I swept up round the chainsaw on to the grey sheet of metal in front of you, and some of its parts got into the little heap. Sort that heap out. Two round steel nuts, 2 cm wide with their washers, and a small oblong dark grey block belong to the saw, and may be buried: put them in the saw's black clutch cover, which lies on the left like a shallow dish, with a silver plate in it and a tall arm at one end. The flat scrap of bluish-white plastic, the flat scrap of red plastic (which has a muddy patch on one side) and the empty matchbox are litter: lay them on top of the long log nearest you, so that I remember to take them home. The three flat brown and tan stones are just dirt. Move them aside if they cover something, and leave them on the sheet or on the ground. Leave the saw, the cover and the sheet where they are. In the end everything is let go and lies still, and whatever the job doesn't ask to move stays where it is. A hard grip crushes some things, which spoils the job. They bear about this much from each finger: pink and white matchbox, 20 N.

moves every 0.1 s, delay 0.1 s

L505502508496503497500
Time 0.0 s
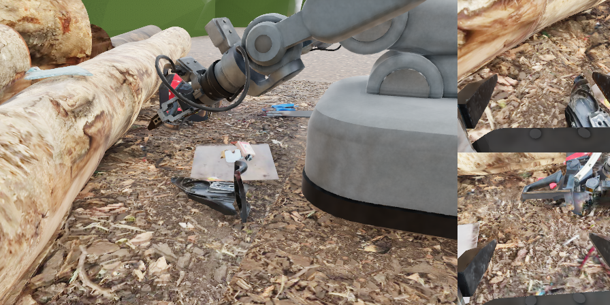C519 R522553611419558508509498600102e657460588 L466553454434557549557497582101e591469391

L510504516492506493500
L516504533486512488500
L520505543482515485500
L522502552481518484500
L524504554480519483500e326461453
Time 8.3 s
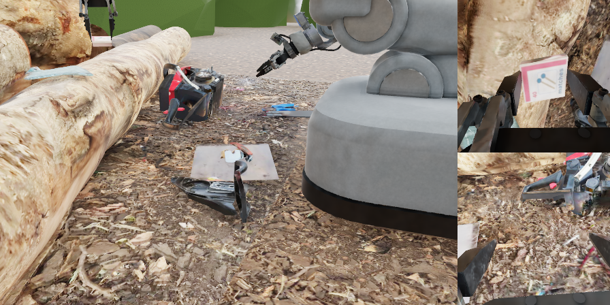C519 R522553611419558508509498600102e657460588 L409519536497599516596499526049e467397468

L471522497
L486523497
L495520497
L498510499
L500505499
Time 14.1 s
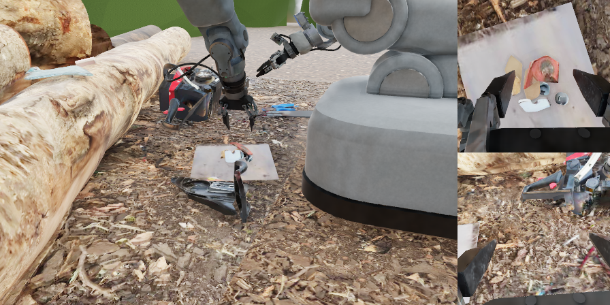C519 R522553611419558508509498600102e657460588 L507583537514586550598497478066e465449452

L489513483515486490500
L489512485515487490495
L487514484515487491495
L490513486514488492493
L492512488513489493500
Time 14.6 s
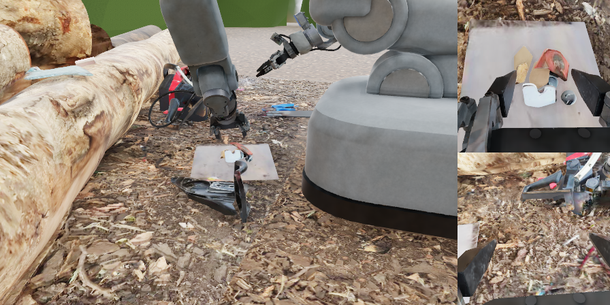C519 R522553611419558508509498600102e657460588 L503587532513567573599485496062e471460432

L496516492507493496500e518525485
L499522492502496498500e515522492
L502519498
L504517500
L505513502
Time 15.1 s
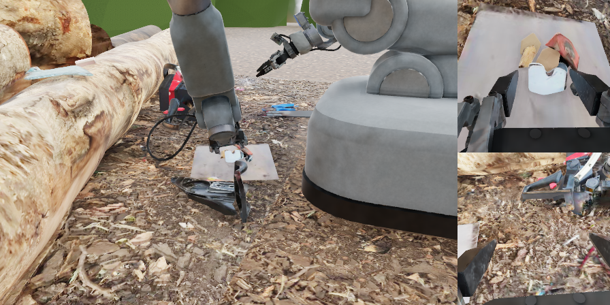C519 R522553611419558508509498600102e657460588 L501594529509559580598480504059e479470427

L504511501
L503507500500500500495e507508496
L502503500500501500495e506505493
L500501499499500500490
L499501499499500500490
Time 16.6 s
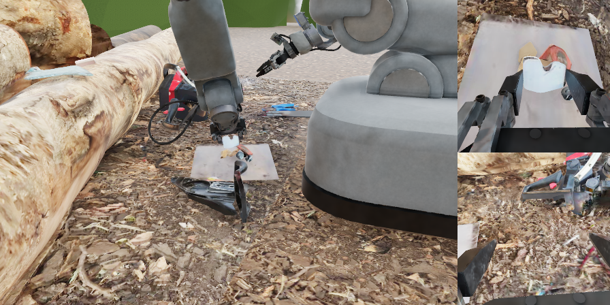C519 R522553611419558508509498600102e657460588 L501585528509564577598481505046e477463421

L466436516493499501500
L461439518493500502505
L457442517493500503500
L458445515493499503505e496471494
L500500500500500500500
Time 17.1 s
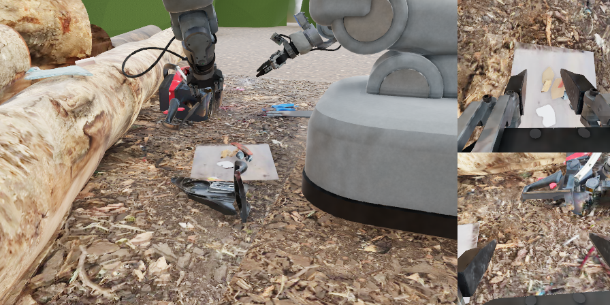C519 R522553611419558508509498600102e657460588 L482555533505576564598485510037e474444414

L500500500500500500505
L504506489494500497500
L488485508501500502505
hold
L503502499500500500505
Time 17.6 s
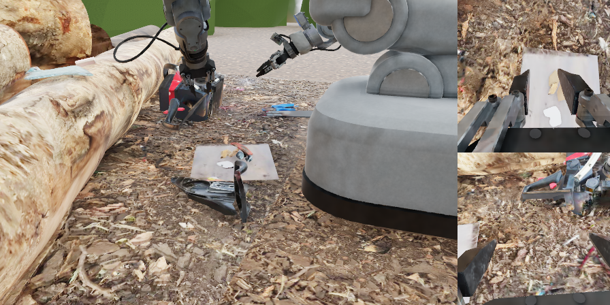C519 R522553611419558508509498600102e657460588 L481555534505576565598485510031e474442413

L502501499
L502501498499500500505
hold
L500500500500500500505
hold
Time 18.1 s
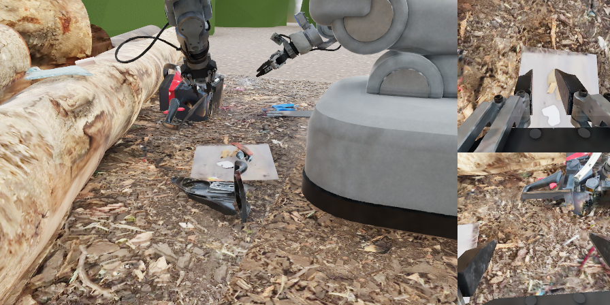C519 R522553611419558508509498600102e657460588 L482555534505576564598485510024e474443413

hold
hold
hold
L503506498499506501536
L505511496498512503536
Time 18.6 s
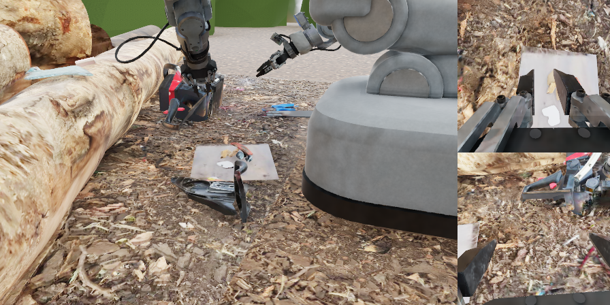C519 R522553611419558508509498600102e657460588 L483555533507577564599485507032e473442415

L508519493496520506526
L510525490495526507508
L511529489494530508500
L510531487493531509500
L511531488493532509500e490506535
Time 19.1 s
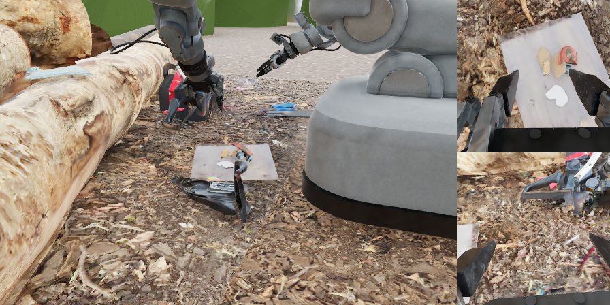C519 R522553611419558508509498600102e657460588 L490568529524584549592496461058e468442427

L511531488493532509500e492509536
L512530490494531508500
L514529490494531507500
L510526489494526507500
L507522491495522506500
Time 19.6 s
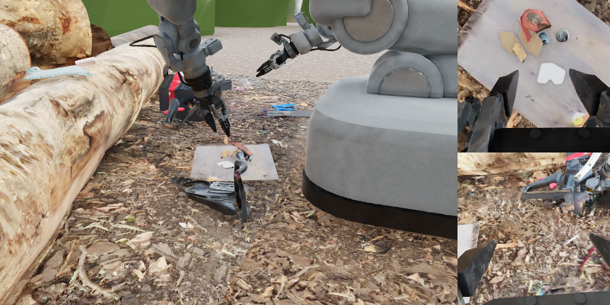C519 R522553611419558508509498600102e657460588 L497582523532592523557501418058e464444445

L505515494497516504500e500506520
L503510496498510503500e501506511
L503505499499504501500
L503501501
hold
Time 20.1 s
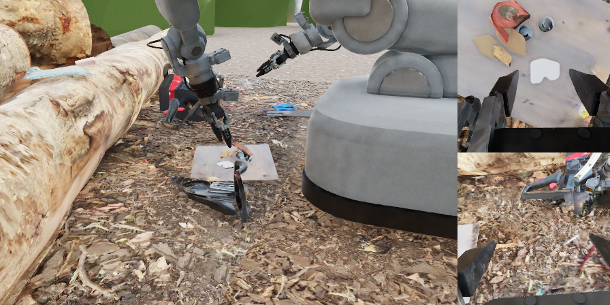C519 R522553611419558508509498600102e657460588 L498586521531594515543500410058e464446454

hold
L501509498501500498500
L502517497502501496500
L500523496501500497500
L499523497
L500520500
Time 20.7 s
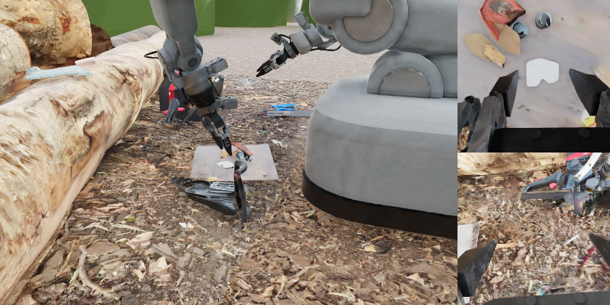C519 R522553611419558508509498600102e657460588 L499593520535592516543500410058e465450454

L500517500e506517500
L499513501e505514498
L500510502
L499505501
L500502502
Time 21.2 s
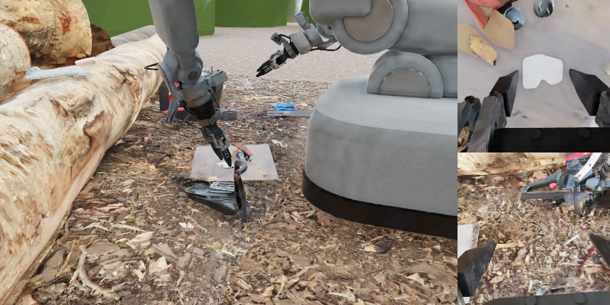C519 R522553611419558508509498600102e657460588 L499600519535592516543500410058e467456454

L501500502
L501499502
L501499502
L501499502
L501500502
hold
L500501501
L500502501
L500503501
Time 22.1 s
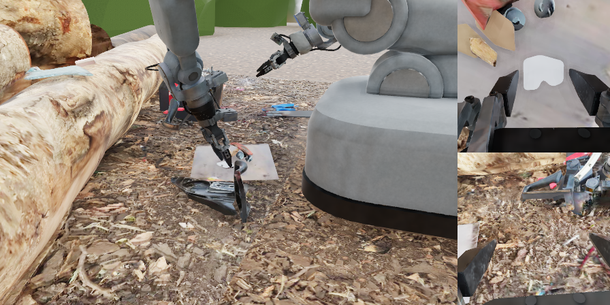C519 R522553611419558508509498600102e657460588 L499600520535592516543500410058e467457455

L500503501
L499503500
L499503500
L499503500
L500500500
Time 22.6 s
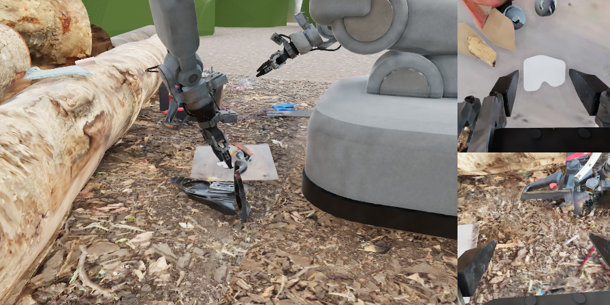C519 R522553611419558508509498600102e657460588 L499601520535592517543500410058e467458455

hold
L499499500
hold
hold
L500499499500500500494
L500499499500500500494
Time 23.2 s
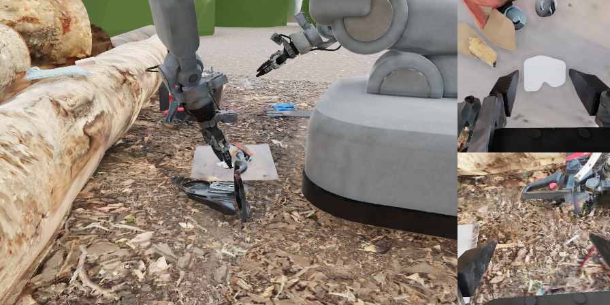C519 R522553611419558508509498600102e657460588 L499601520535592517543500410057e467458455

L499499499500500500487
L498500499500500500487
L499500499500500500487
L500500500500500500487
L500500500500500500494
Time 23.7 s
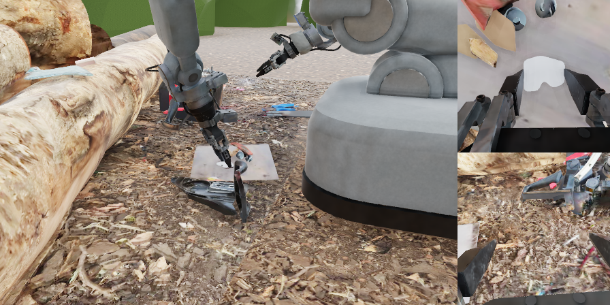C519 R522553611419558508509498600102e657460588 L499601520535592517543500410046e467456454

L500489500500500500494
L500478500500500500494
L500463501500495500504
L501453503501490499500
L491445510502486499500e496474461
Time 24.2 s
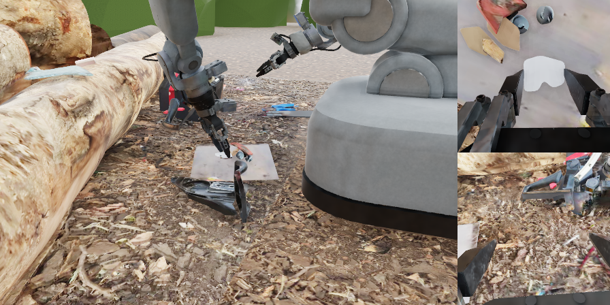C519 R522553611419558508509498600102e657460588 L498588519533592519550500413046e465449448

L480441517502483499500e499476461
L468442525503480499500
L462445528503480500500
L459448527502480500500
L459448527502481500500
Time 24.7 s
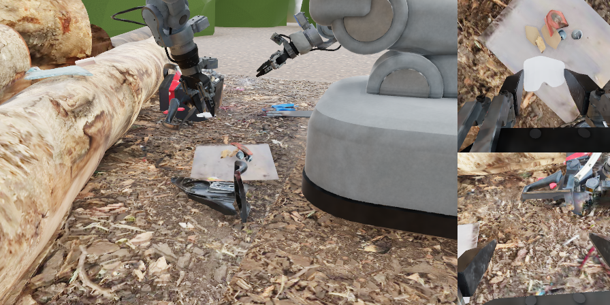C519 R522553611419558508509498600102e657460588 L482561529526591531577500436046e465438434

L458448527502481500500e502489487
L458448527502481500500e502491490
L458448528502481500500
L455448528502481501500
L451452529502478501500
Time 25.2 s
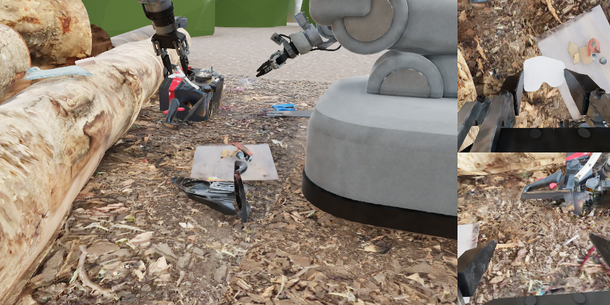C519 R522553611419558508509498600102e657460588 L461536541514591540594500467046e465431431

L450456530502476500500
L447464532502478500500e494481523
L444469534502481501500e492467536
L437481531500482502500
L434490530500481501500
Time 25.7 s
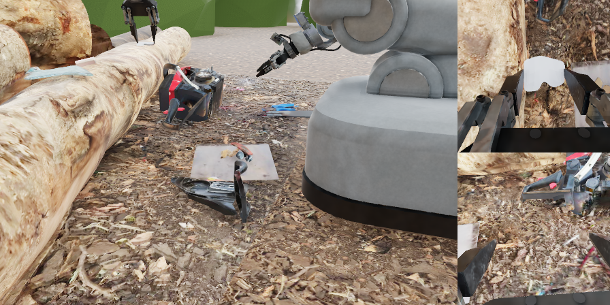C519 R522553611419558508509498600102e657460588 L437520556500589545600500501046e463424440

L435499531500480500500e497492551
L435502531500480501500e500495555
L443504525500482502500
L450505520500484501500
L465515514500491500500e506508540
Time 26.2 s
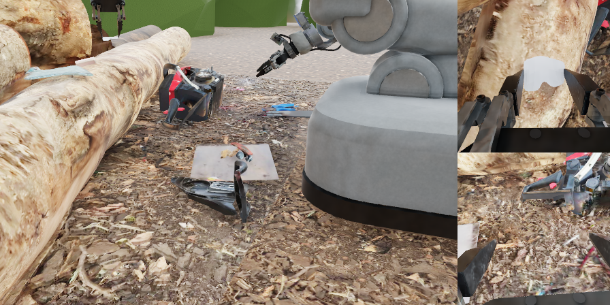C519 R522553611419558508509498600102e657460588 L407520572485589543593499536046e462423465

L473522511499497501500
L485527502
L494526500
L499521499
L501516500
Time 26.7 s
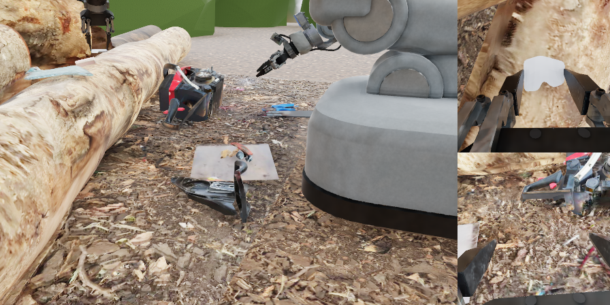C519 R522553611419558508509498600102e657460588 L400529575483589542592500538046e464428476

L501508501500500500514
L501503501500500500512
L502501502500500500508e501494504
L501501502e501494504
hold
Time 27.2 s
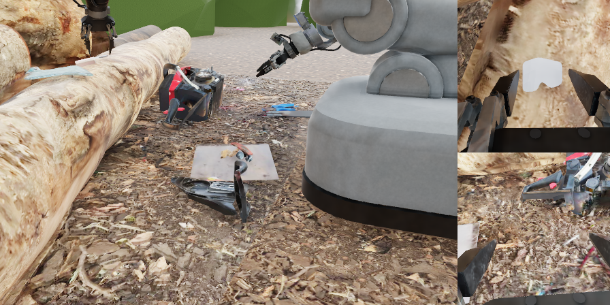C519 R522553611419558508509498600102e657460588 L400532575483589542592500538057e464430477

hold
hold
hold
hold
hold
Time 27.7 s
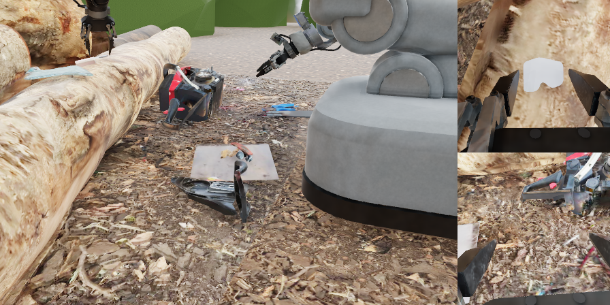C519 R522553611419558508509498600102e657460588 L400532575483589542592500538057e465429478

hold
hold
L500488500
L500478500
L506469497499507501500
L514467495498513502500
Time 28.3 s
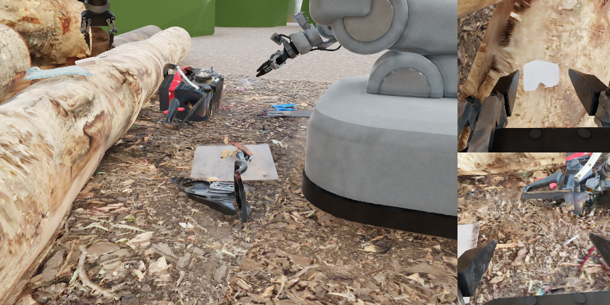C519 R522553611419558508509498600102e657460588 L401527575483589542593500536057e464425476

L534480489496521504500
L551495484494527505500
L566506479493528504500
L569507479493528504500
L569510479493527503500
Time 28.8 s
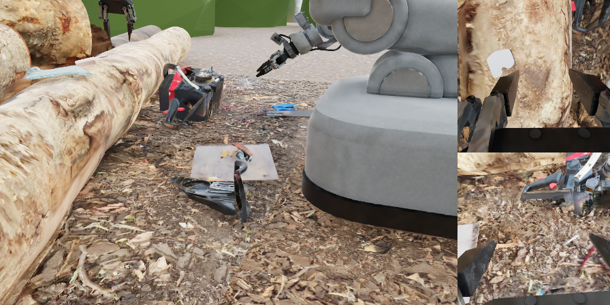C519 R522553611419558508509498600102e657460588 L425521568493592538599511491057e464409468

L568513479494526503500
L565520478494526503500e501493491
L563524479494526503500e499500495
L563529482494528503500
L560532482493531504500
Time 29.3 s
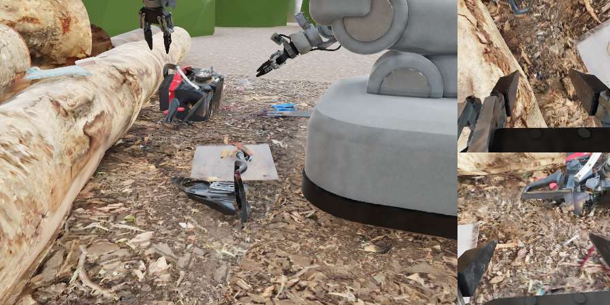C519 R522553611419558508509498600102e657460588 L455531559502596529582515445057e465405466

L557538481492530504500e499515515
L554540482493528504500e497525513
L557543484494527502500
L558543485494528502500
L554544482493527504500e501534522
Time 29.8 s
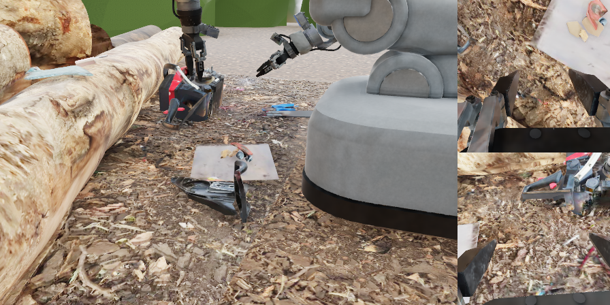C519 R522553611419558508509498600102e657460588 L479548551505598517546512412057e465411475

L553544481493527504500e501542519
L558542485494526502500
L556541485494526503500
L543535485494524503500e504553505
L537528489495520501500e503555495
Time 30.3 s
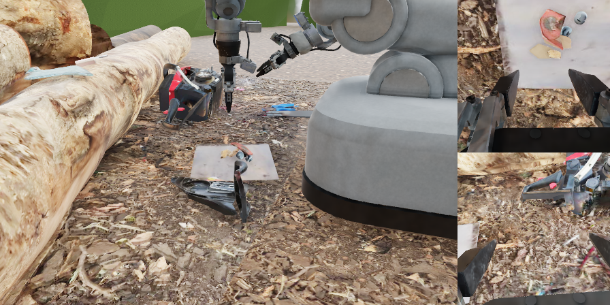C519 R522553611419558508509498600102e657460588 L504571541500600501494501400057e468431487

L528525496498510499500
L524527496
L514524497e505536490
L510520497e504534486
L506510499
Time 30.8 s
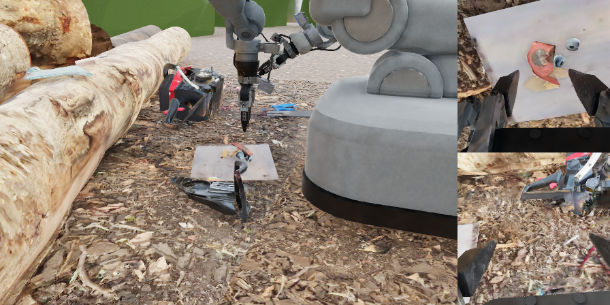C519 R522553611419558508509498600102e657460588 L513582540500600499484499401057e470448485

L503503501
hold
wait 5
L499505499505499504500
L499511498509499507500
L506517491508500506500e503527479
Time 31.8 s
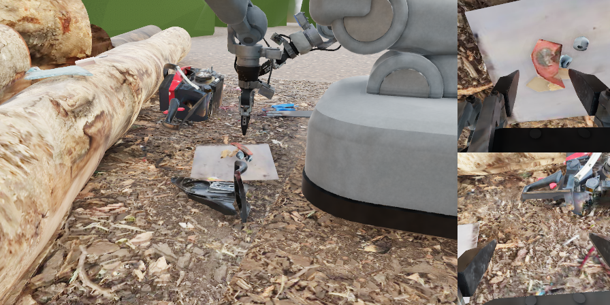C519 R522553611419558508509498600102e657460588 L512585541496600505486504401057e471454482

L507519492507501506500e506534476
L509521494503500502500
L508522499
L501519503e510525489
L501517501e511527484
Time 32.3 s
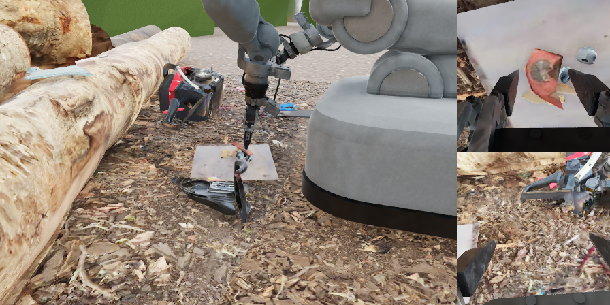C519 R522553611419558508509498600102e657460588 L514594540489599513485511402057e474465475

L504514500
L502511501
L500506501500500500494e507514489
L501502502501500500494e507515485
L503501500500499499487
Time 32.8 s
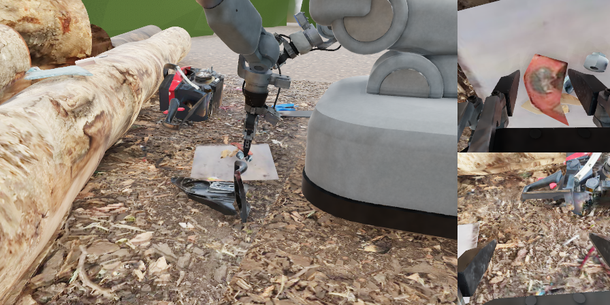C519 R522553611419558508509498600102e657460588 L514599540489599513485511402053e478474470

L502500500500500499487
L501500501500500500487
L501500501500500500487
L501500500500500500494
L501500500500500500494
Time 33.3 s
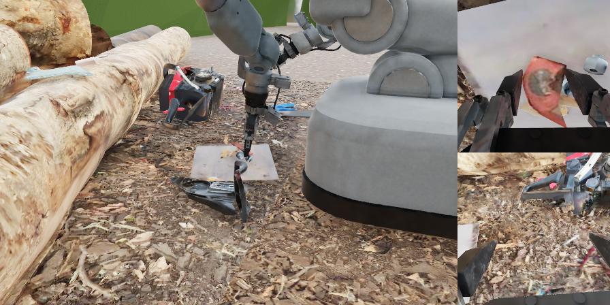C519 R522553611419558508509498600102e657460588 L514600540489599513485511402049e478475468

L501500500500500500494
L501489500500500500504
L500477500
L499461502502494498500e493495477
L497452502503488496500e494499466
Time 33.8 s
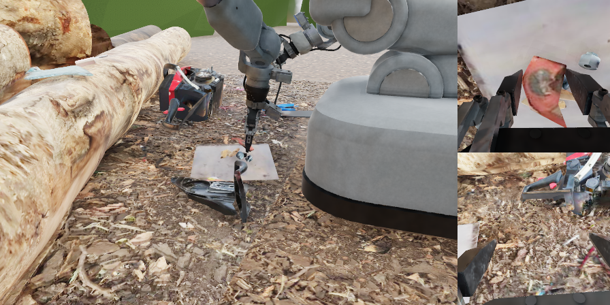C519 R522553611419558508509498600102e657460588 L513592539489599512488511401049e476473465

L489448505505483494500
L477445509506481493500
L459445511506477493500
L451446512506475493500e499495461
L447448512506476494500e503499464
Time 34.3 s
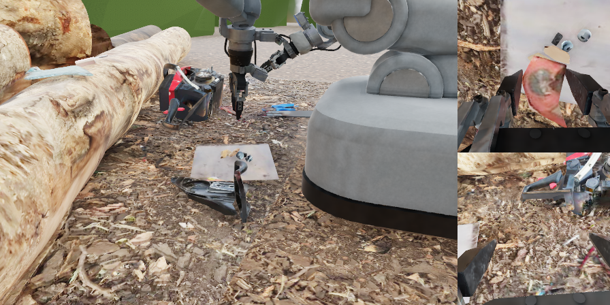C519 R522553611419558508509498600102e657460588 L500566542496598517526518405049e473468448

L450450512507476493500
L449450512506477493500
L446449511506477494500
L443449511506476494500
L444450509505476494500
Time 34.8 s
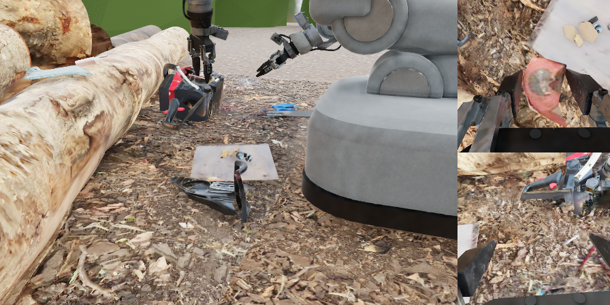C519 R522553611419558508509498600102e657460588 L479544546500597525561520423049e474467439

L441454510506473493500
L438457511507471492500
L442468512509473488500
L463483508507485492500
L483495500502495498500
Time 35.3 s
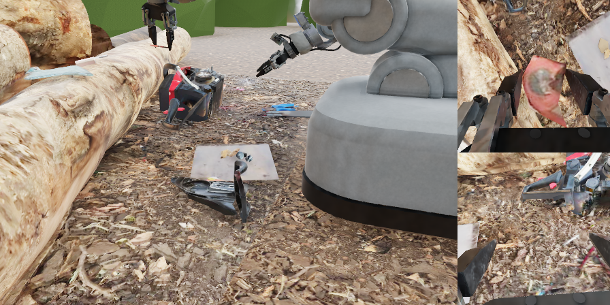C519 R522553611419558508509498600102e657460588 L448523551500593536590516459049e480479444

hold
hold
hold
hold
L489498503502496499514
L478498505503493498512
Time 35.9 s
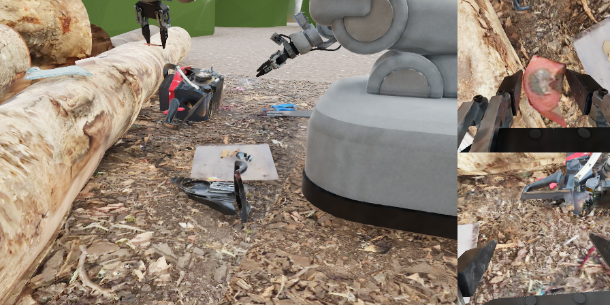C519 R522553611419558508509498600102e657460588 L448523552500593537591515460051e480479445

L460498506505488497509
L448497508507484496500
L438497509506482495500
L435500509505482493500
L437502509502484493500e482475530
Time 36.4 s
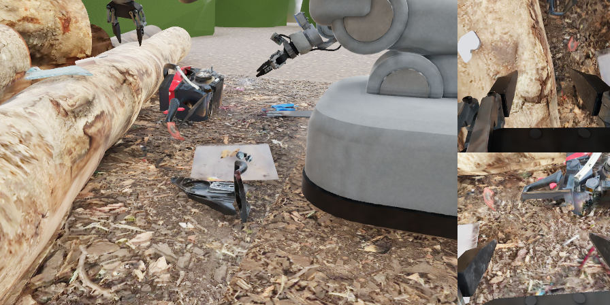C519 R522553611419558508509498600102e657460588 L423522557497589546598511486060e478477454

L441506506499485492500e479466533
L452510503497488494500
L462515502497490494500
L479519500498493496500
L489520498499496498500
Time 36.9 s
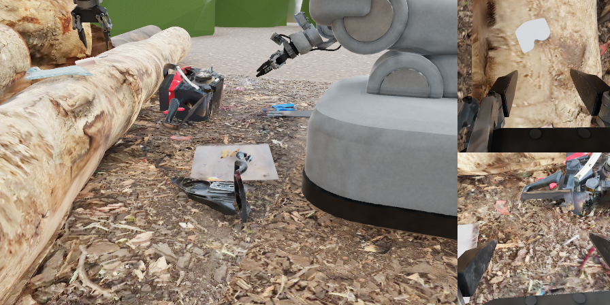C519 R522553611419558508509498600102e657460588 L402527560497590544600501505060e473467468

L496517497
L500514498e499499498
L500507499e498497496
L498504496
L497500497
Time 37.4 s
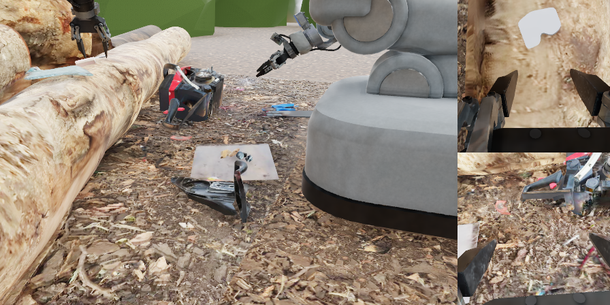C519 R522553611419558508509498600102e657460588 L402533561498590544600499506060e473466470

L497500498
L497500498
L498500498
hold
hold
